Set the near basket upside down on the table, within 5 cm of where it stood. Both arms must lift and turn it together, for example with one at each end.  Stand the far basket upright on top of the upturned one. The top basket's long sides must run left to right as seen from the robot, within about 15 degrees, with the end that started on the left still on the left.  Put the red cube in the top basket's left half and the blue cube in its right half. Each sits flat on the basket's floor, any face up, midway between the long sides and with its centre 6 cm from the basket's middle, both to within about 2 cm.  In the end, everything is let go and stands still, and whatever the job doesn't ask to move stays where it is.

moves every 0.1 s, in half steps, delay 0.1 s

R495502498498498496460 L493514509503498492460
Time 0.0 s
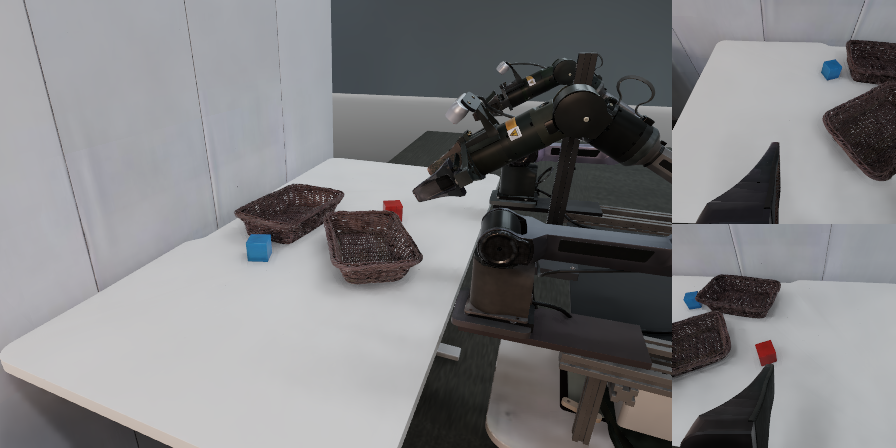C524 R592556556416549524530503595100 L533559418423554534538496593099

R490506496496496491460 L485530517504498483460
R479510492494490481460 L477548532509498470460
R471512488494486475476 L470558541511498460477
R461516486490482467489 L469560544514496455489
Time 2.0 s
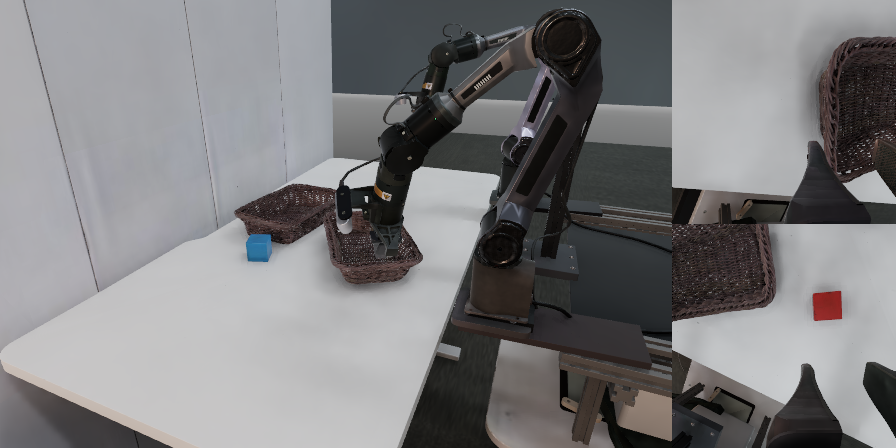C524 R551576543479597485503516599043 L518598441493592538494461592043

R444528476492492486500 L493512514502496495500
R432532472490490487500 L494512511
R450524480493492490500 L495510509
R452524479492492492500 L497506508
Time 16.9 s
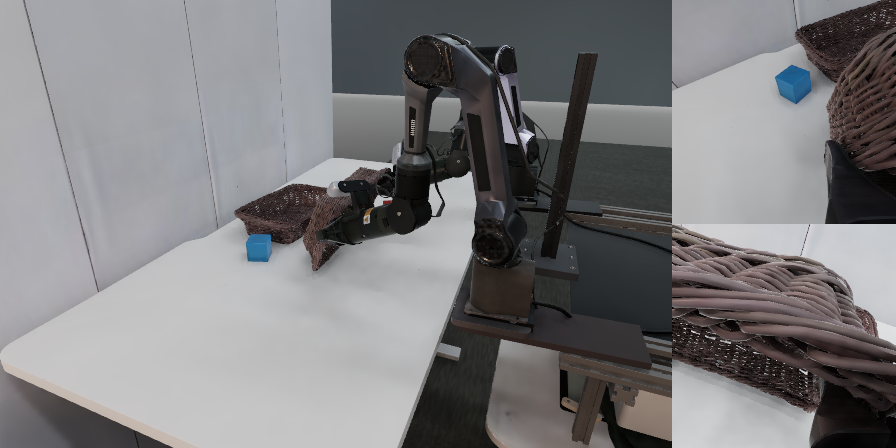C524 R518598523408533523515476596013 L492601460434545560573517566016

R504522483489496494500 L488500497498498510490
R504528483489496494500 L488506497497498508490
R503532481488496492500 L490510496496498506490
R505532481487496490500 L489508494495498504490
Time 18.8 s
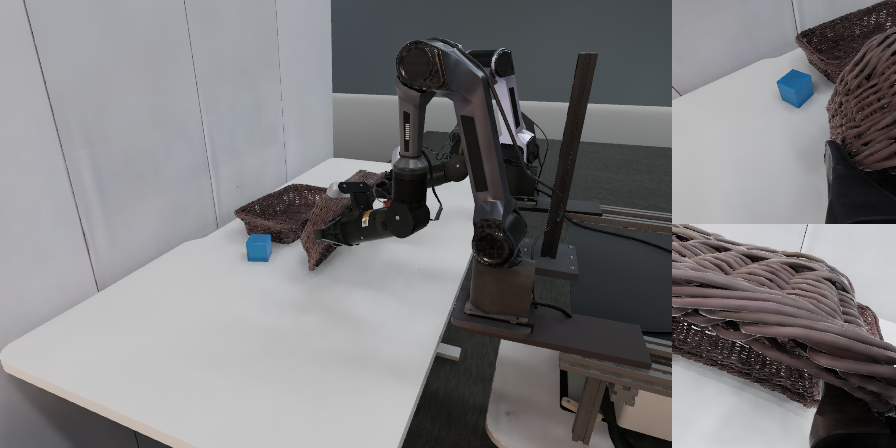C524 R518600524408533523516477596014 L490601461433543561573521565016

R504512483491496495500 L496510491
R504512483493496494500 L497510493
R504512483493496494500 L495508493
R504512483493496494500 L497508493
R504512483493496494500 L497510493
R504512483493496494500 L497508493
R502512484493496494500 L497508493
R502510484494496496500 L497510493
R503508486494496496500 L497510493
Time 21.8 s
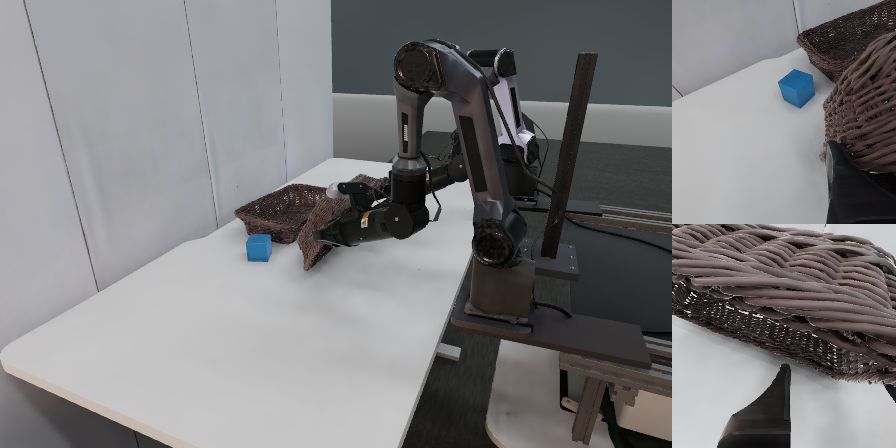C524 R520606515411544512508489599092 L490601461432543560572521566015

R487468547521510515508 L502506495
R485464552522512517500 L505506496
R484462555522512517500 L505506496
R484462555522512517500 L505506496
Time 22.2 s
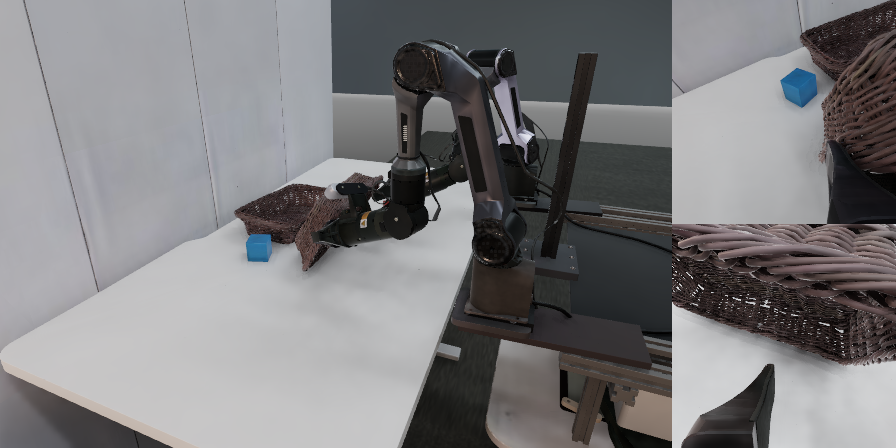C524 R521607514411545511507490599099 L489601461432543560572520567015

R484462555522512517500 L505506496
R484464555522514517500 L505506496
R486460554527510517500 L505506496
R488458549530506515500 L505506496
R494452546539498516500 L505506496
R501448543546490515500 L503506497
R504442540554484514500 L503506497
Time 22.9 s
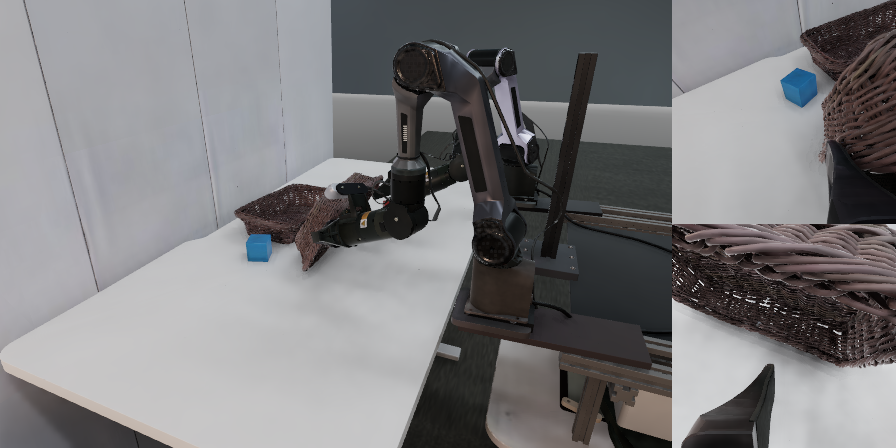C524 R521606514411544510503483599099 L489601461432543560571520567015

R504438535556480515500 L503504497
R503436533558478514500 L503506497
R503436532560478514500 L503506497
R498438527559478512500 L503504497
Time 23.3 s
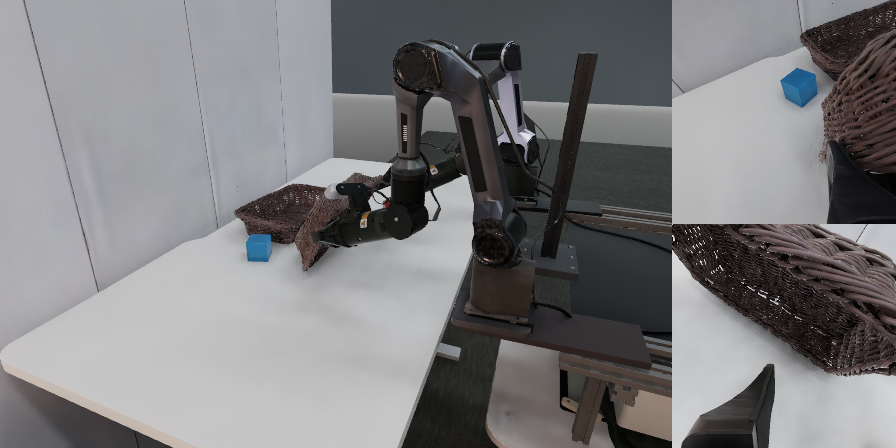C524 R524601514410542504487464592099 L489601461432543560571520567015

R496442526559478512500 L503504497
R490444522557478511500 L503506497
R484446520557476511500 L503506497
R477448516557476513500 L503504497
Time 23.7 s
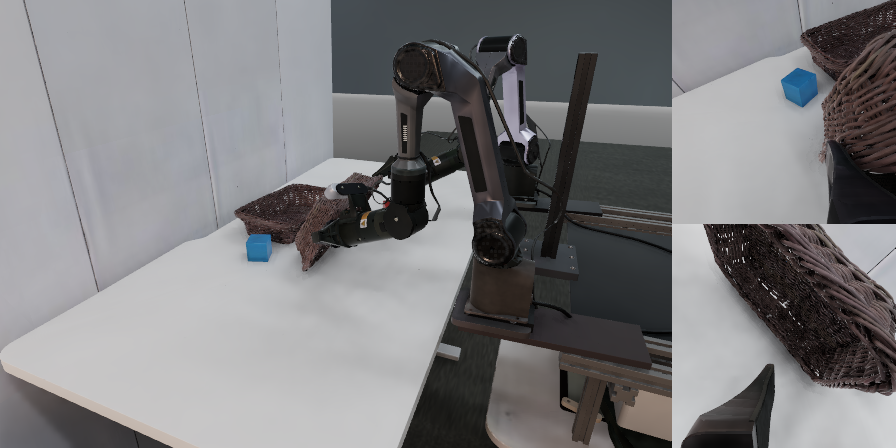C524 R525596512410543498472445579099 L489601460432543560571520567015

R469450515557476513500 L506504498
R464450513557476513500 L506506498
R462450512556474513500 L506506498
R460452513556474513500 L506504498
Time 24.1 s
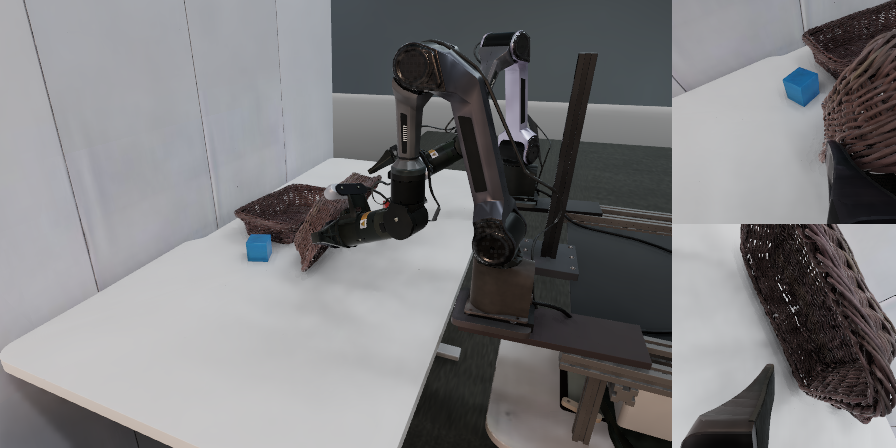C524 R523593509412546491457430558100 L489601460432543559571520568015

R459454515554476514500 L506504499
R459454517547484515500 L506504499
R460454519537490515500 L506504499
R461456525530496515500 L506504499
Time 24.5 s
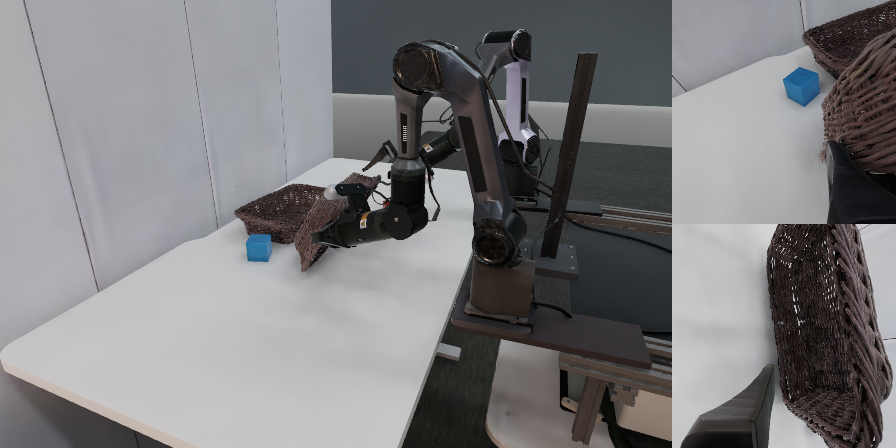C524 R520591504415550484448421532100 L489601460431543559571520568015

R463460531524500516500 L506504499
R464460533518506516500 L506504499
R464460533514510518500 L506504499
R464460533511512517500 L506504499
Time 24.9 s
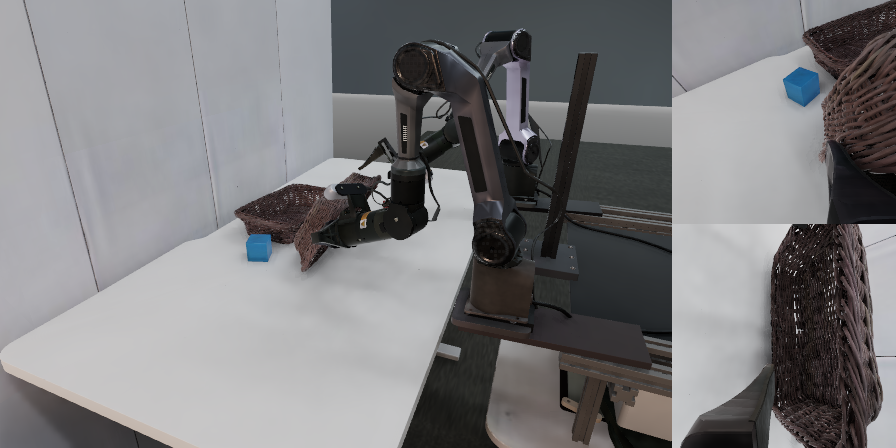C524 R518589502416551482446419523100 L489601460431543559571520568015

R467464534511512517500 L506504499
R471470539511512515500 L506504498
R475474539511512515500 L504504498
R476476541511512515500 L504504498
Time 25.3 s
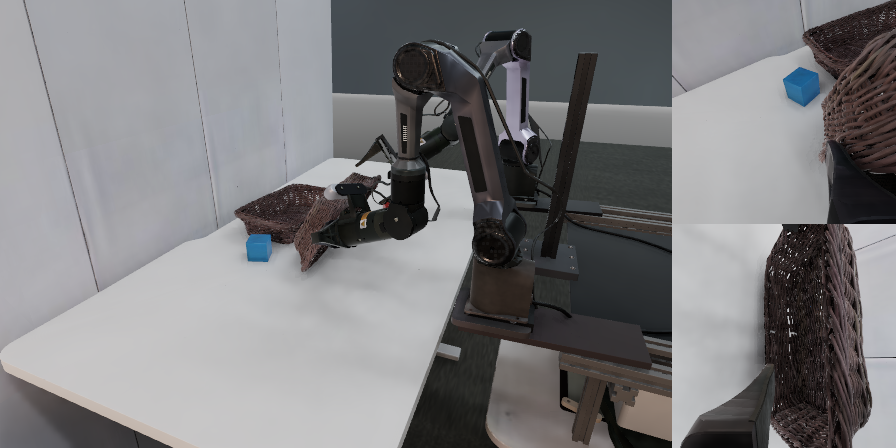C524 R517588501416551482446419523100 L489601460431543559571520568015

R476474541511512515500 L506504499
R476474541511512515500 L506504499
R476474541511512515500 L506504499
R476474541511512515500 L504504498
R476474541511512517500 L504504498
R478474535511510515500 L506504499
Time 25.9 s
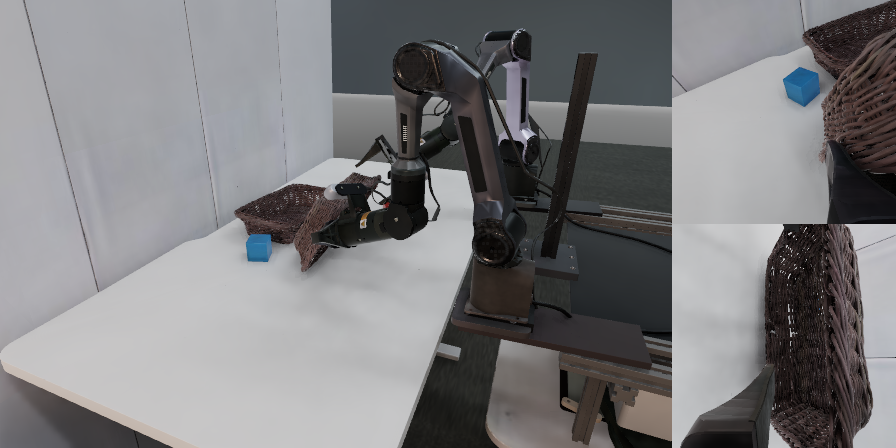C524 R516588502416551483446419523100 L489601460431543559571520568015

R478474535511510515500 L506504499
R480476535509510516500 L506504499
R479476533509510516500 L504504498
R479476533508510514500 L506504499
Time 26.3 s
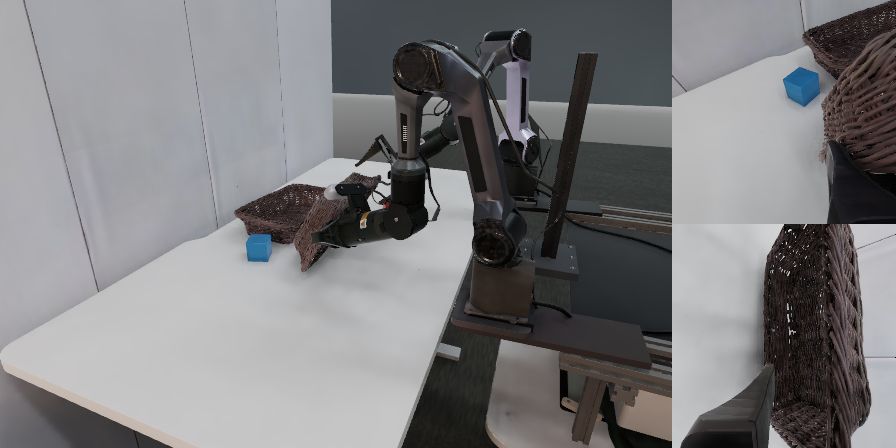C524 R516588502416551483447419522100 L489601460431543559571520568015

R481476532508510514500 L506504499
R481476532508510514500 L506504499
R481478532508510514500 L504504498
R481476532508510514500 L504504498
R481476532508510514500 L504504500
R481476532508510514500 L506504499
R481476532508510514500 L506504499
R481476532508510514500 L504504498
R483478527507508512500 L504504500
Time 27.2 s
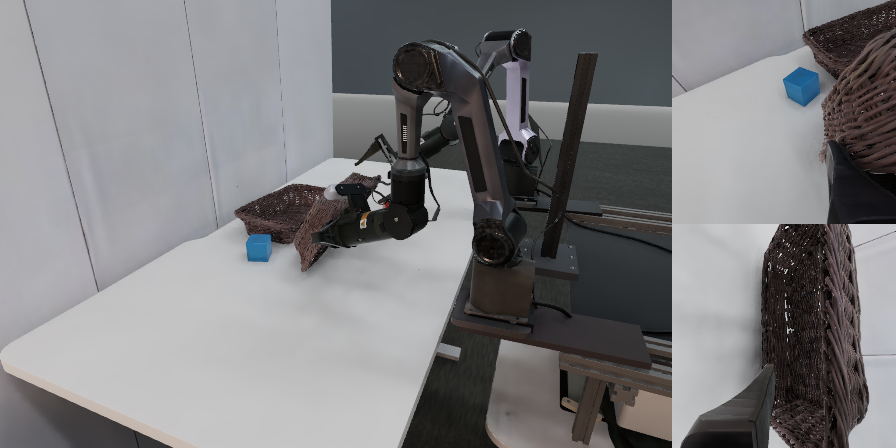C524 R516587503415550485448418522100 L489601460431543559571520568015

R486482519505506511500 L504504500
R493488509502504506500 L504504500
R494492507 L504504498
R495494504 L504504498
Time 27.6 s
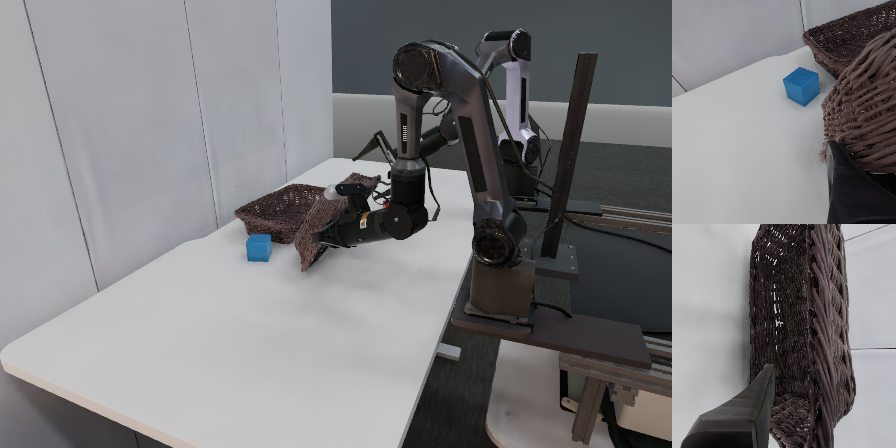C524 R514586506413547488451415522100 L489601460431543559571520568015

R497494503 L504504498
R497494503 L504504498
R497494503 L504504498
R497494503 L504504500
R497494503 L504504500
R497494503 L504504500
R497494503 L504504498
R497494503 L504504498
R499496503 L504504498
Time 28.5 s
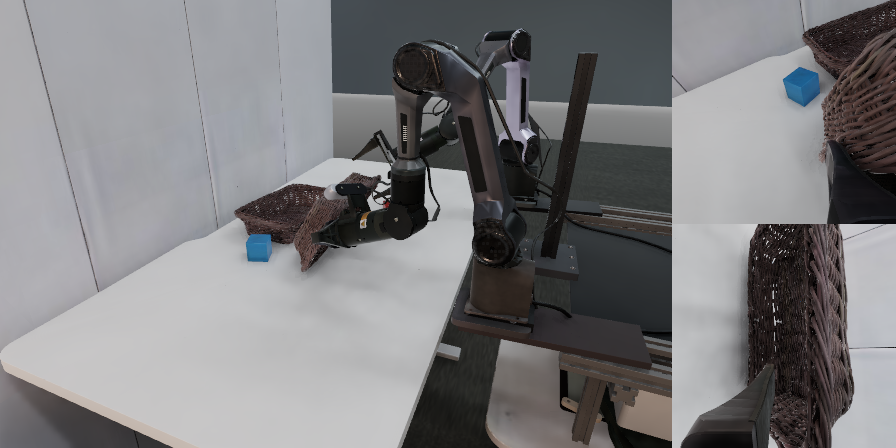C524 R514585506412547489452415522100 L489601460431543559571520568015

L504504500
L504504500
L504504500
L504504500
R487496501501498502500 L504504500497502499522
R475494502 L504504498497500499522
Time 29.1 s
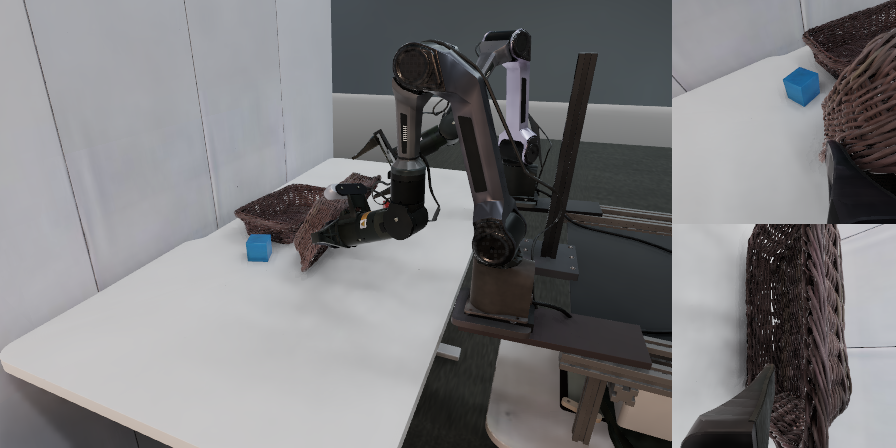C524 R514585506412546489452415522100 L489601460432543559571520568017

R470494500 L504502498498500501516
R472502496501494497500 L501496502
R486510493502492495500 L504496500499502498500
R494514492502494495500 L510498498498502494500
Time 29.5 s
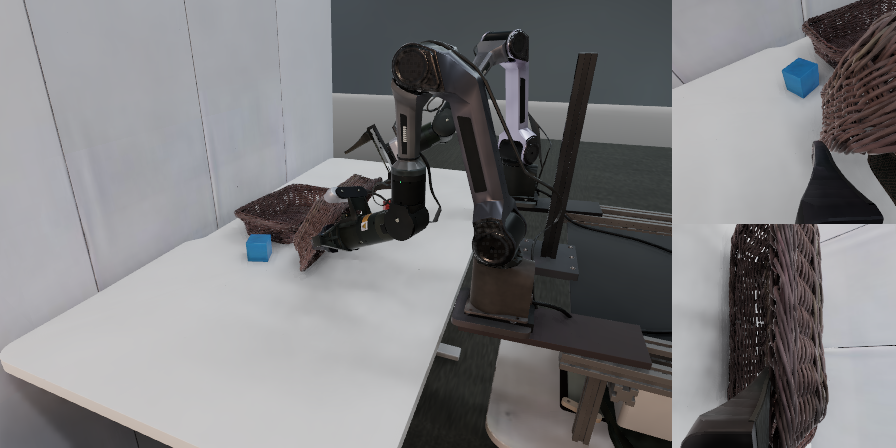C524 R509582507411544489455414523100 L490604459432546557571520568036

R501516491500496496500 L522504491493502483500
R503516492500496496500 L532508484492502475500
R503516492500496496500 L526506474489502470500
R504514494 L517504463489500468500
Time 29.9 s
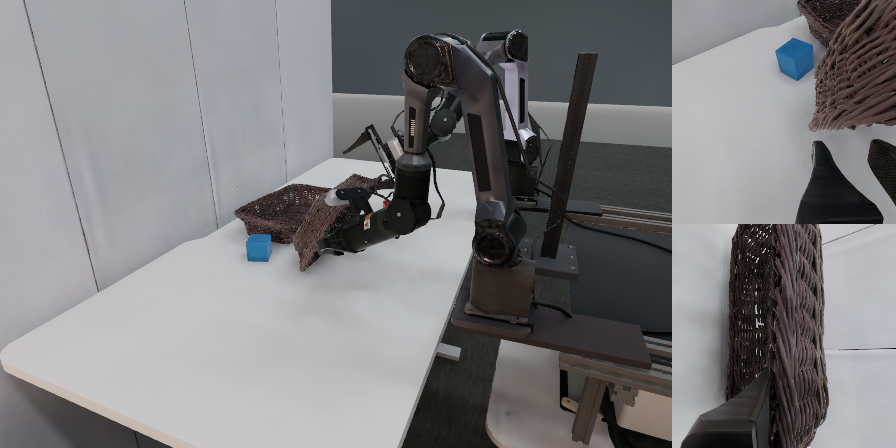C524 R508582507411544488454414522100 L493606456438557554573515567036

R502514495 L489494448491500480500
R502516495 L465480443497502493500
R504516494 L465476463
R521528487499498494500 L465472469504506505500
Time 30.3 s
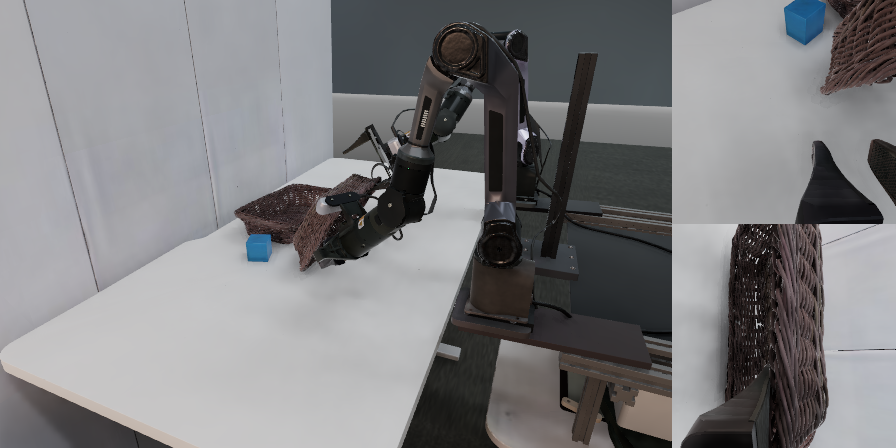C524 R508582507411544488455414521100 L493608446446568550573509567036

R539540479499498494500 L465472469505504507500
R554558475499498494500 L471474478503504507500
R564568471499498494500 L482478493503504507500
R563574473 L486478504503504507500
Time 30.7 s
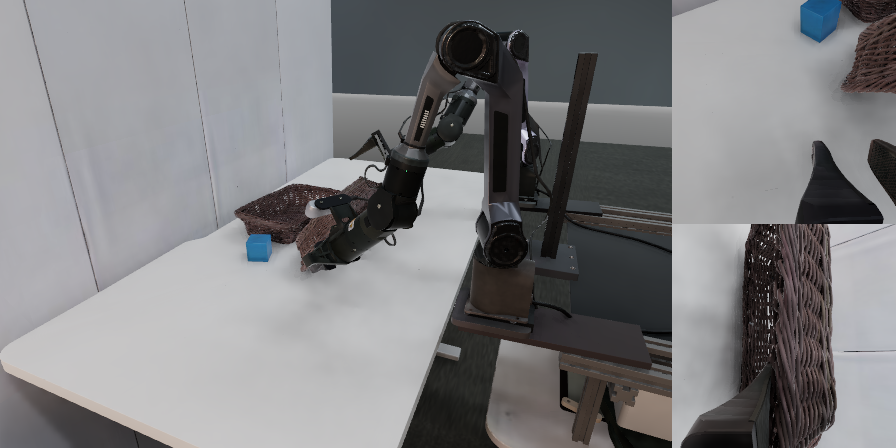C524 R515588504412545488453414521100 L490607440447568551574508567036

R559576475 L488480507503502507500
R552578478498500496500 L486480508503502507500
R548580480 L488480507503502507500
R540580481 L485480506503502507500
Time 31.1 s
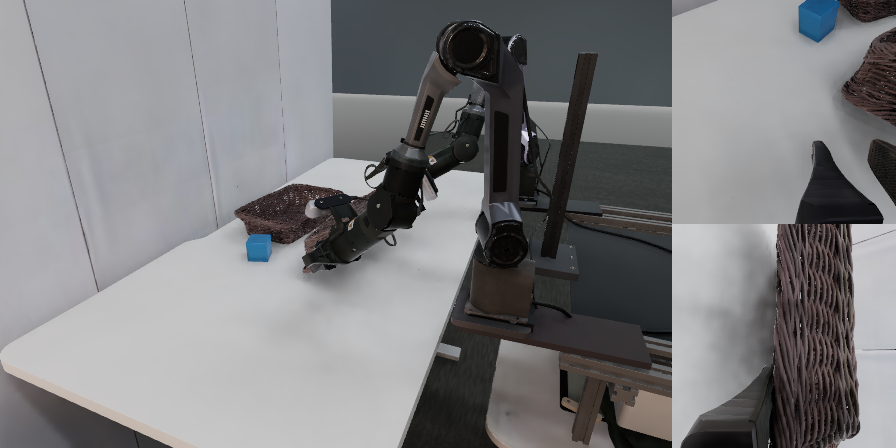C524 R522598501413547488452415521100 L490606441448568551574508566036

R536580483497498497500 L488480507503502507500
R529572487 L488480507503502507500
R524566490 L488480507503502507500
R522552491 L488480507503502507500
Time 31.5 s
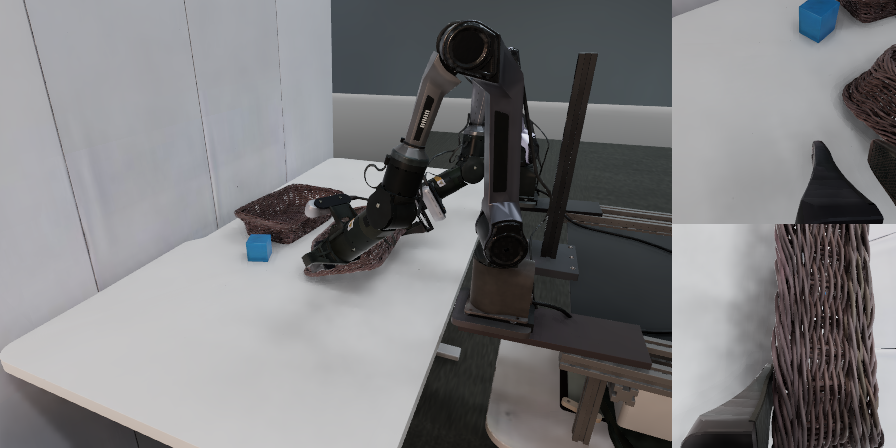C524 R527610500413548489451416522100 L490606441448568551574508566036

R523540488 L488480507503502507500
R531524485 L488480507503502507500
R534514483 L488480507503502507500
R534510488 L490484507503502507500
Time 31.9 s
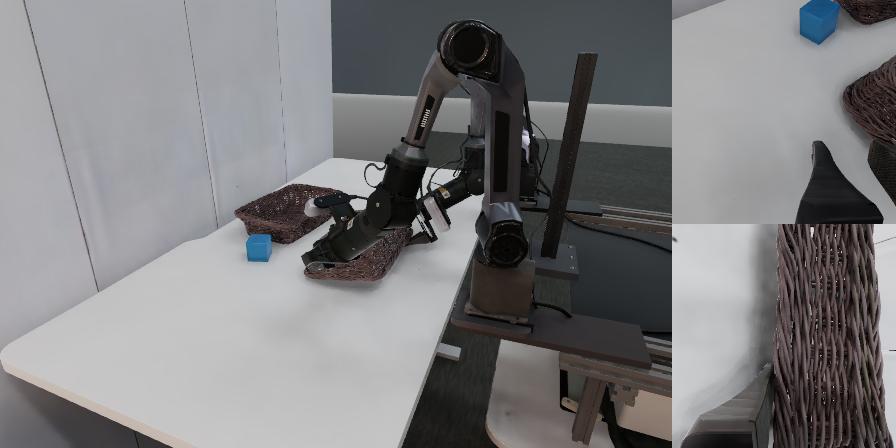C524 R531615497413547486451415521100 L489605441447567551574509566036

R530510494 L493490505
R526510495 L497494503
R524510496 L497494503
R524510496 L497494503
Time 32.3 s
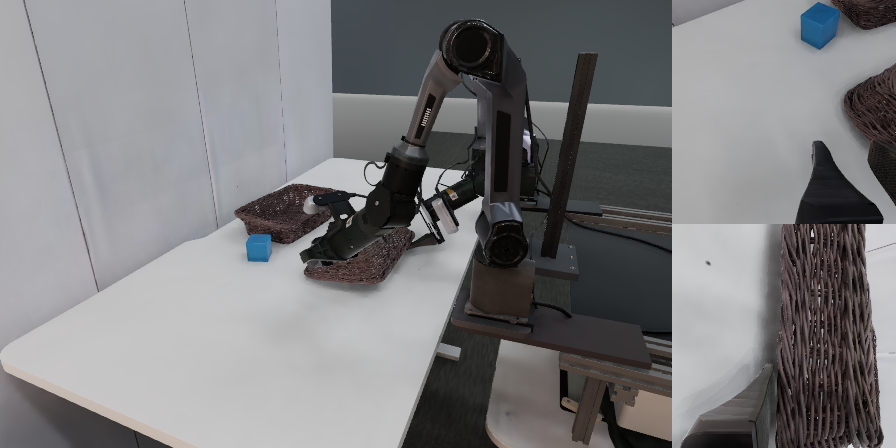C524 R534615495413547486451415521100 L488605441446567552574509566036

R525510498 L497496503
R520508500 L497496503
R514508503 L497494503
R510508504 L497496503
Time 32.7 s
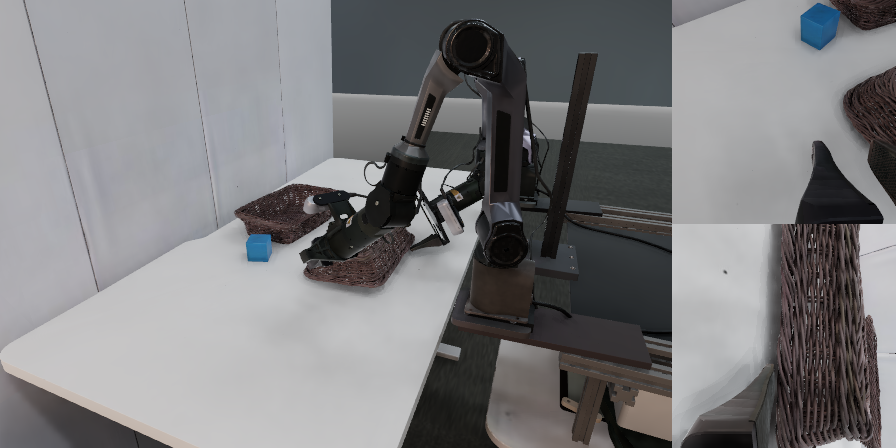C524 R536615494413547486451416521100 L488605441446567552574509566036

R509508505 L497496503
R509508505 L497496503
R509510505 L497496503
R509510505 L497496503
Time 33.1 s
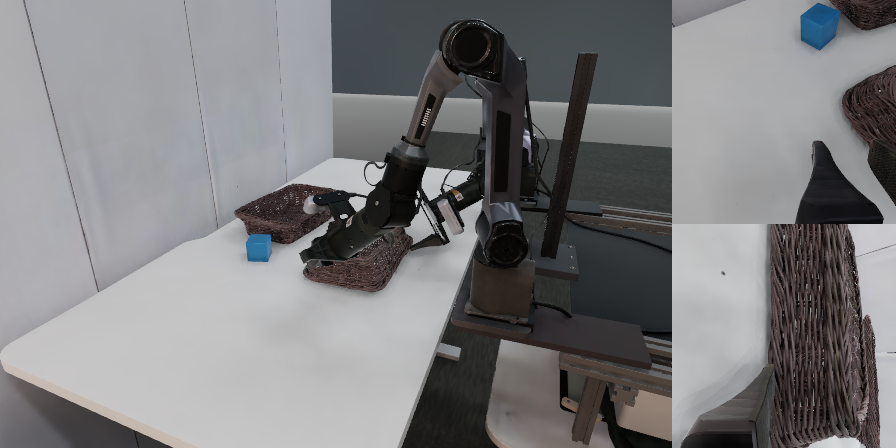C524 R536614494412546487452415522100 L488605441446567552574509566036

R509510505 L499496503
R509510505
R509510505
R509510505
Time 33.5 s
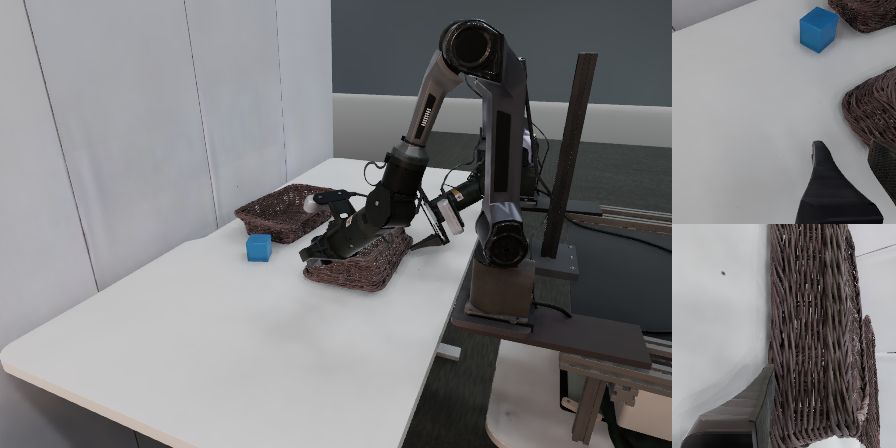C524 R536615494413547487452415522100 L488604442446566552575509566036

R508510503
R507508501
R504506500
R503504501
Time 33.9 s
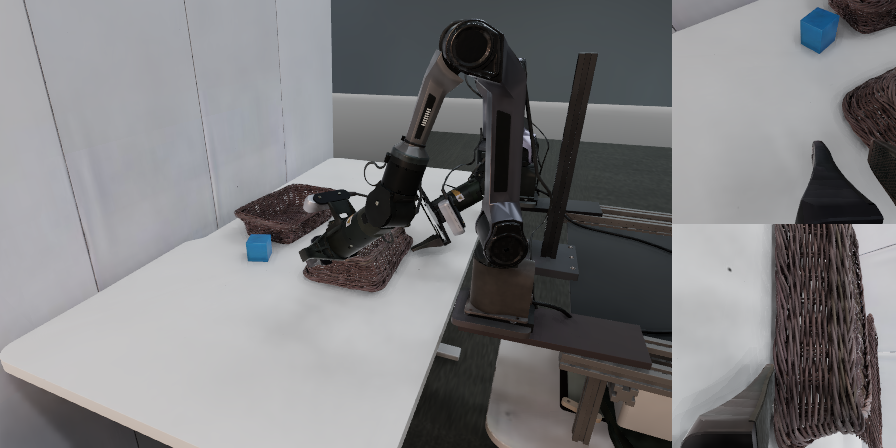C524 R537615494413547487451416522100 L488604442446566552575509566036

R501504502
R501504502
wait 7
R514484503500498500460 L501484491495496504500
R527468506498494501460 L500468485493492509500
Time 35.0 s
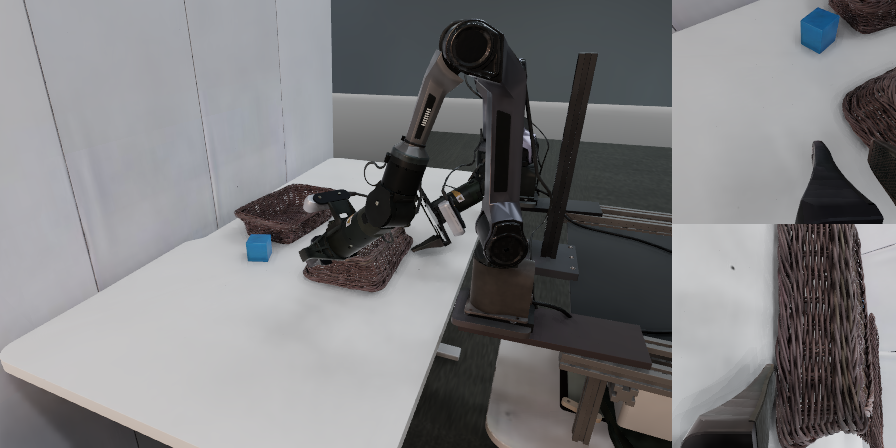C524 R537616495413548487451416521093 L488604441445565552574510566036

R520454511487498495460 L503456466485480511500
R509450516478502490472 L506452454480470509500
R487458521470506480485 L510452441479462502500
R473468522466508475495 L511452434483456496500
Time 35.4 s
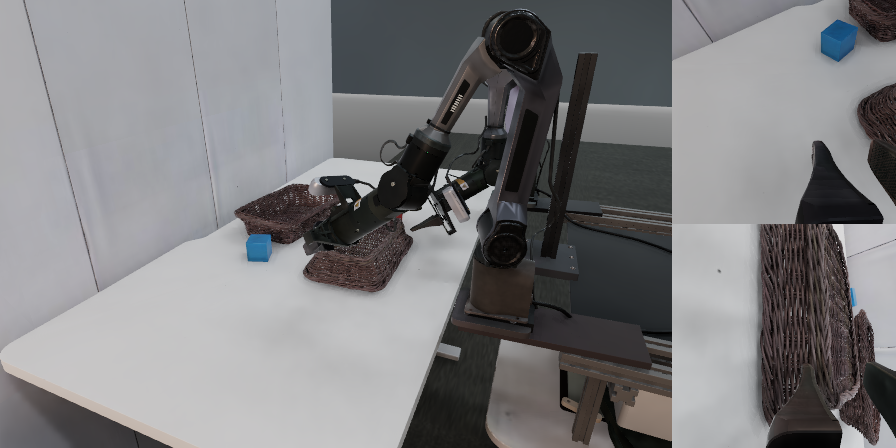C524 R540609498414549484449419528041 L487595437435563541566520573036

R459476526466510471500 L511456434493454490500
R450478526465510469500 L512458436501454487500
R437474525470508469500 L507458445506458484500
R430474525474506470500 L506460452511460485500
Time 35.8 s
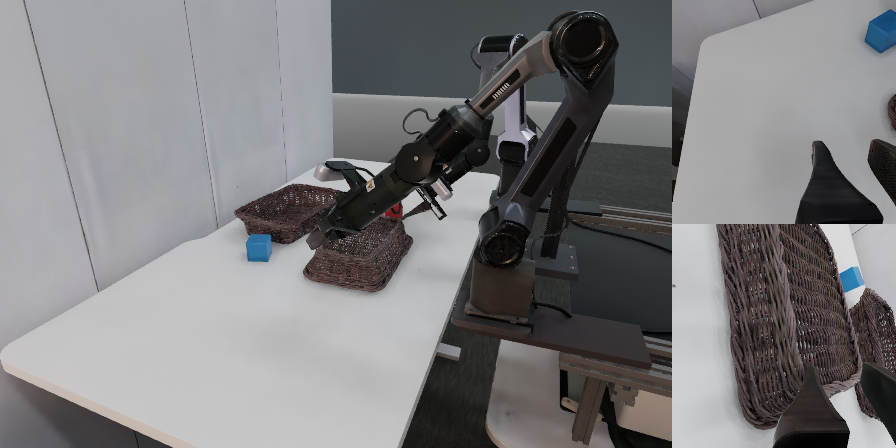C524 R533606504421558481441435547039 L489587426429567521547523585036

R445478519481502476500 L503472466512470486500
R446478521488500477500 L505476472512474486500
R440478528494500475500 L504476472512478486500
R433474531497498473500 L503474471513476486500
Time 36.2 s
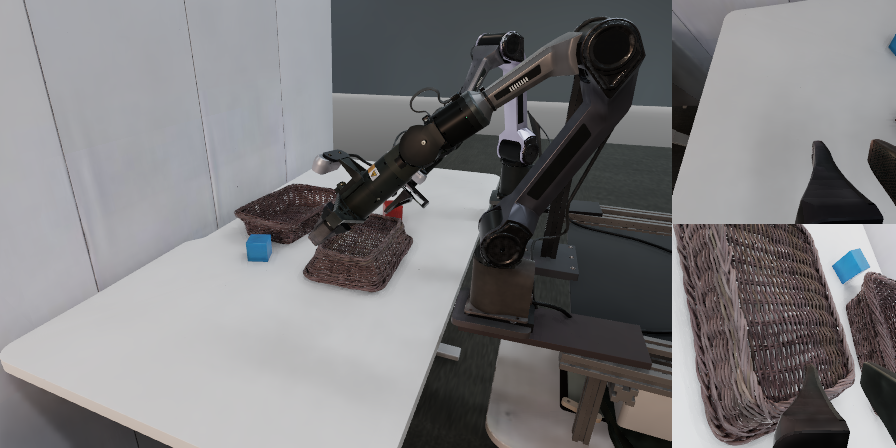C524 R521603509431568477434451557039 L490582420431571512530513594036

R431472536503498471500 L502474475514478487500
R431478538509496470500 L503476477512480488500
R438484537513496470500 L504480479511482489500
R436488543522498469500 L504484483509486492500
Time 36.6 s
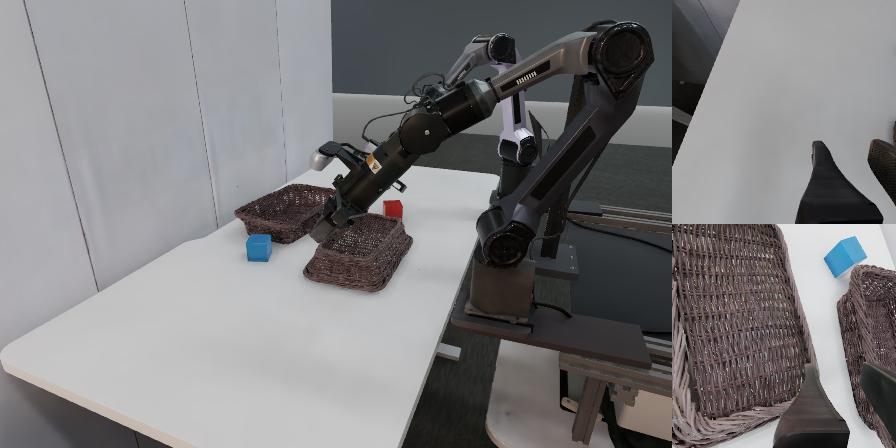C524 R510599514440576477428460557039 L490578417434574510521505598036

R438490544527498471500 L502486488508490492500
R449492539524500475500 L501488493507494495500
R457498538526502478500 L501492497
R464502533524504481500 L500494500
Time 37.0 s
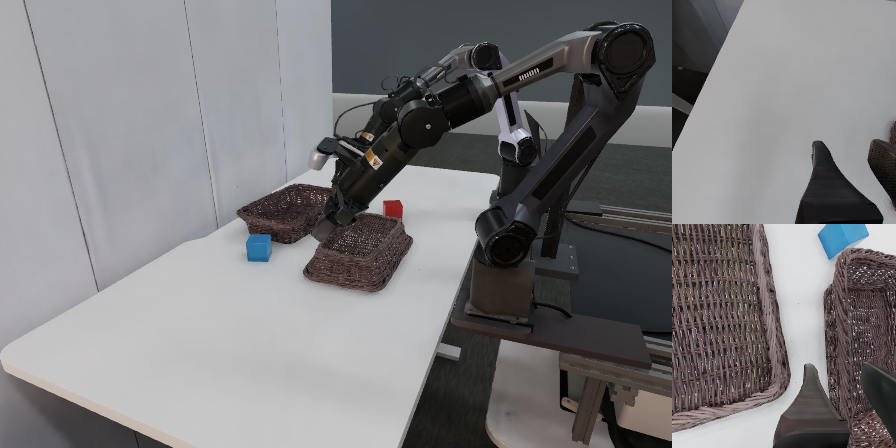C524 R500598519451586486423465553039 L491577415436576509515500599036

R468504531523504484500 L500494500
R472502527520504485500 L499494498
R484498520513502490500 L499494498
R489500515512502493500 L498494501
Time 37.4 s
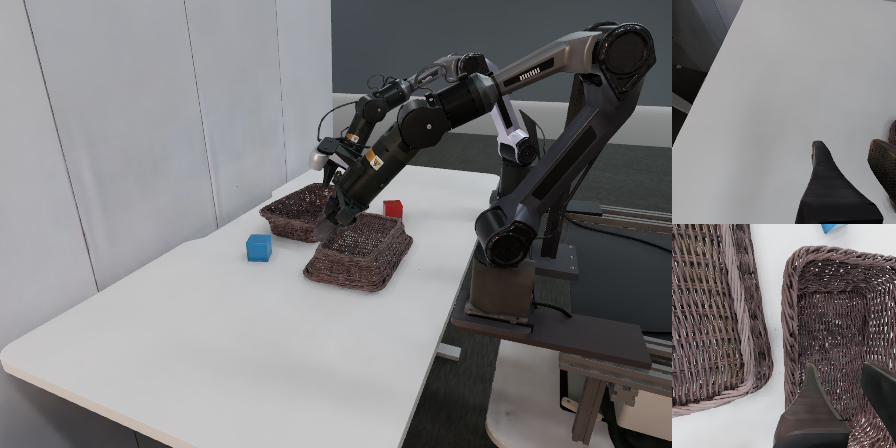C524 R494600523459591496421466551039 L491577415436576510515500599036

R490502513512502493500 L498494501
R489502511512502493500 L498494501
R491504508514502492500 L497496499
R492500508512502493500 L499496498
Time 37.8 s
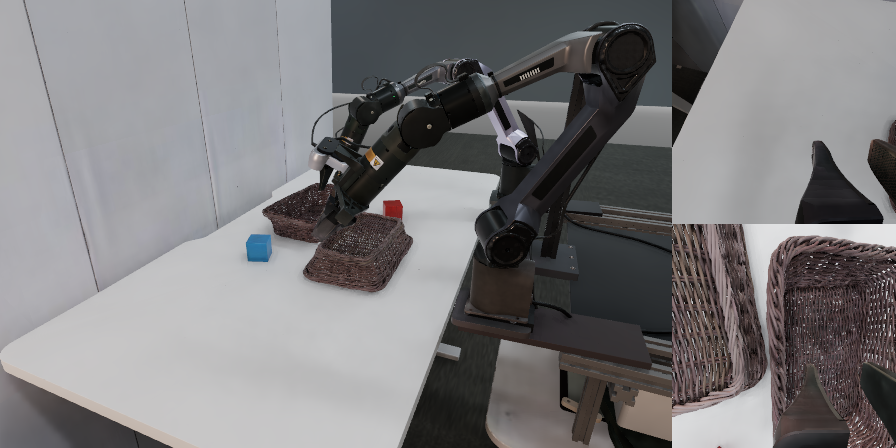C524 R492602525462593501420467551039 L491577415436576510515500599036

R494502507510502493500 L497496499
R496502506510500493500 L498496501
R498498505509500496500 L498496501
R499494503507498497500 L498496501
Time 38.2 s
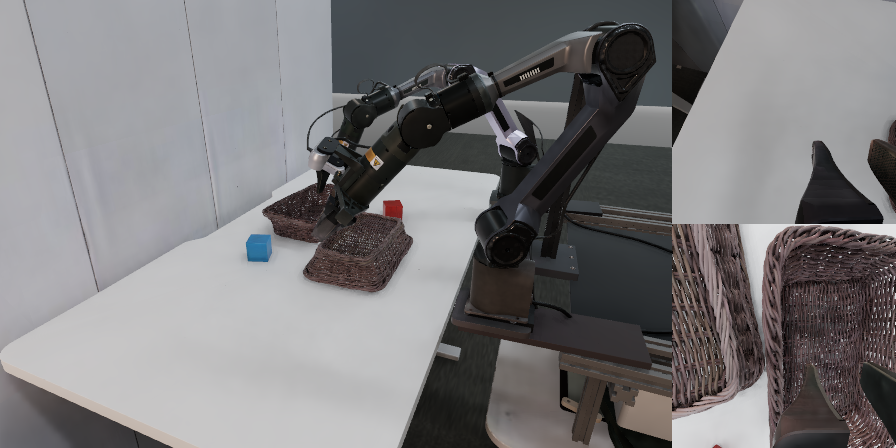C524 R491604525465594506420467550039 L491577415436576510515500599036

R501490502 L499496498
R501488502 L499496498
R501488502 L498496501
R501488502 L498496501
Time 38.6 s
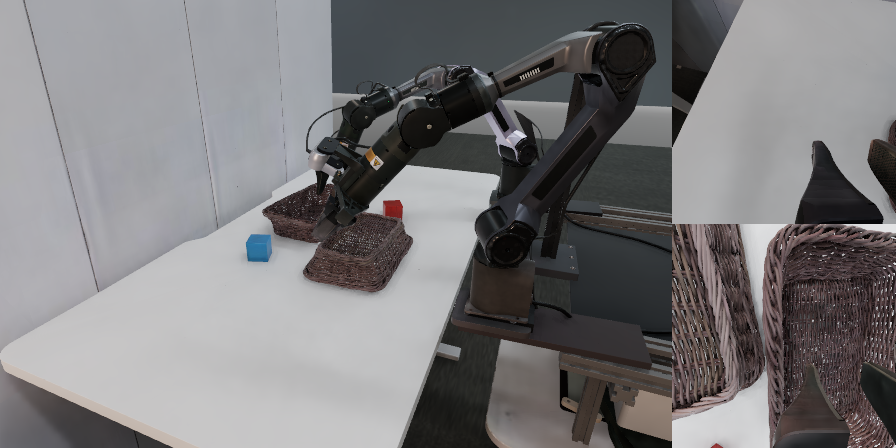C524 R491604525466594507420468550039 L491577415436576510515500599036

R502488504 L498496501
R500488504 L499496498
R499490503 L499496498
R499490503 L499496498
R502490504 L498496501
R502488504 L498496501
R502490504 L498496501
R524488510 L498496501
R546488517 L499496498
R567484524501498502500 L499496498
R573480528 L499496498
R558478525501500506500 L498496501
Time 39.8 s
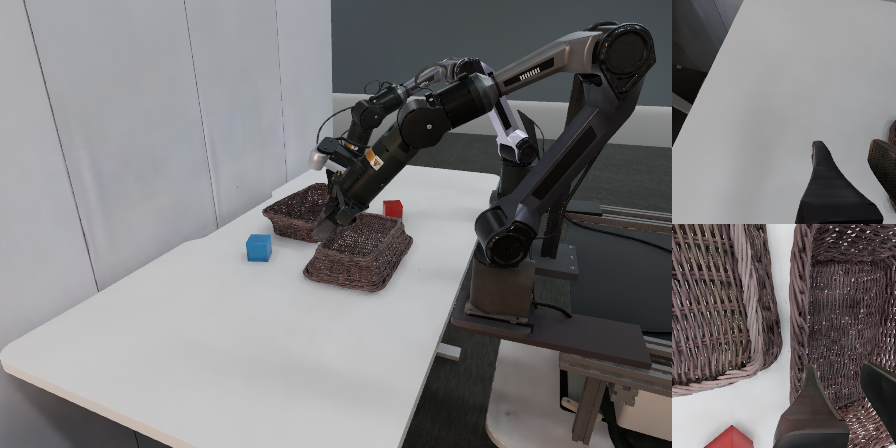C524 R502604527468595506419469549039 L491577415436576510515500599036

R551498528501500506500 L498496501
R546516531502500506500 L498496501
R532516525 L499496498
R506520519 L499496498
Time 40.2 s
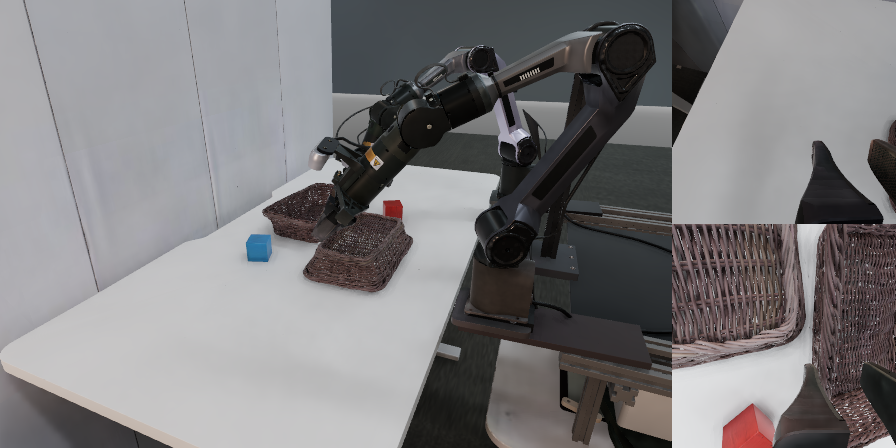C524 R510607531468594506419469550039 L491577415436576510515500599036

R486520513 L500496500
R478520509 L498496501
R482526508 L498496501
R484522509 L499496498
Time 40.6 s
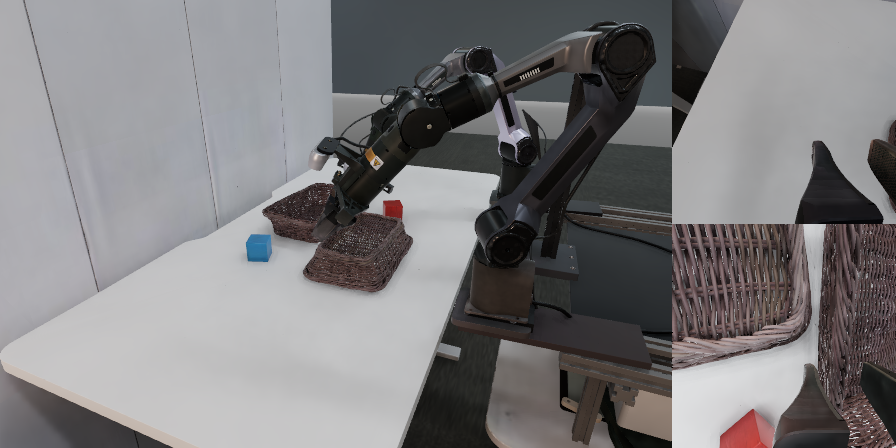C524 R509612532467594506419468550039 L491577415436576510515500599036

R483516507 L499496498
R482510508 L498496501
R483506507 L498496501
R483504507 L498496501
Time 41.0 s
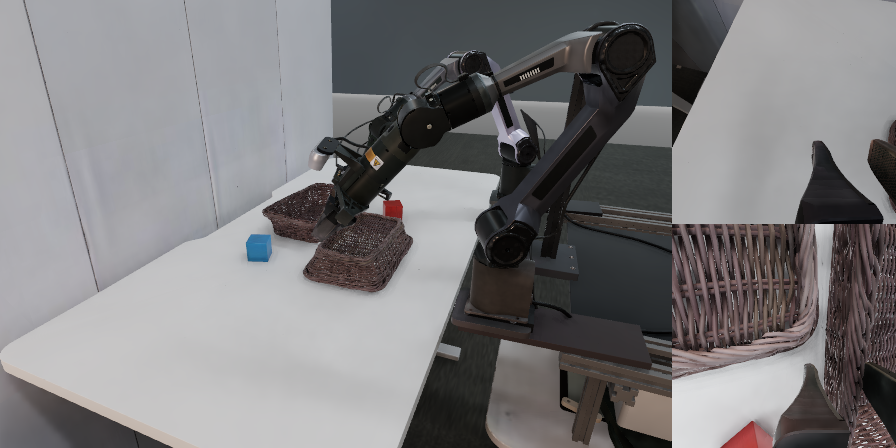C524 R509616532467594507419468550039 L491577415436576510515500599036

R483504507 L499496498
R483504507 L499496498
R485500506 L499496498
R487496505 L498496501
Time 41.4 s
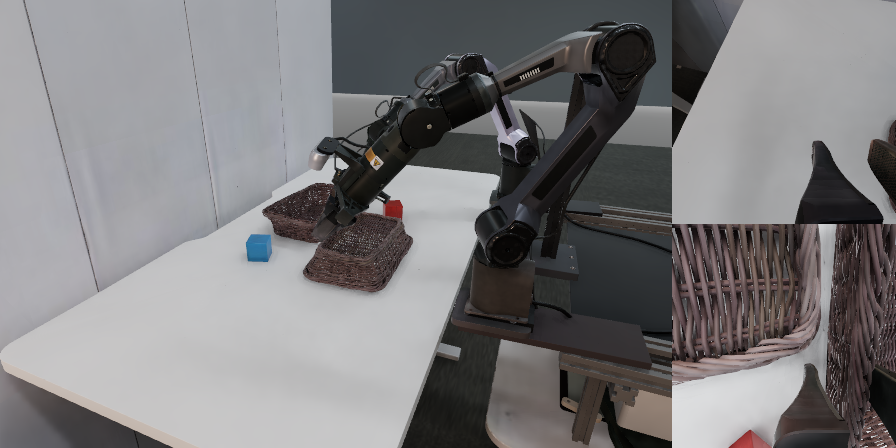C524 R508618533467594507419468550039 L491577415436576510515500599036

R487492505 L498496501
R489490505 L498496501
R489490505 L499496498
R489490505 L499496498
R490490507 L497496499
R490490507 L498496501
R490490507 L498496501
R491490504 L498496501
R491490504 L499496498
